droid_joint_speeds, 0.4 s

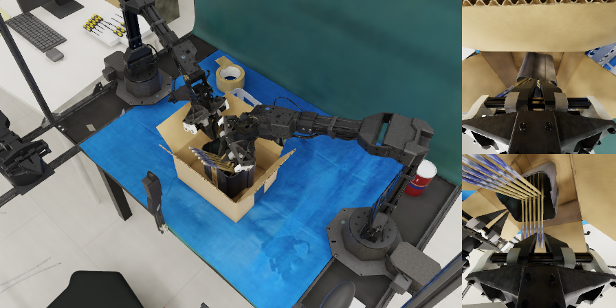R joints 15 0 16 7 50 128, -133 -59 197, -20 38 -90, -47 -85 -25, 12. L joints -9 4 20 1 47 169, -65 50 143, -4 -33 -94, 100 2 -5, 0. Camera -617 -523 1074, 46 41 -79, 67 -74 0

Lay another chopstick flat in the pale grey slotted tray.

[0.06, 0.11, 0.07, -0.07, -0.19, 0.17, 0.79, 0.00, 0.00, 0.00, 0.00, 0.00, 0.00, 1.00]
